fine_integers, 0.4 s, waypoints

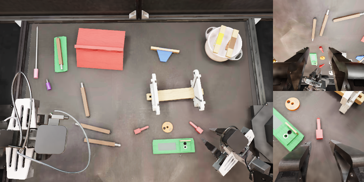R -6 -225 35, 47 52 -71, 74 -68 -1, 33. L -2 202 212, -1 -31 -95, 100 -1 0, 35. Camera 4 -1 705, 20 1 -98, -1 -100 -1
-633,-22488,3533,-24222,-10596,-9984,3332,-171,20208,21166,20659,20445,-3299,3522

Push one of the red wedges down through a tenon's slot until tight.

519,-21190,1594,-24197,-10703,-9968,3410,-172,20211,21180,20661,20434,-3299,3660
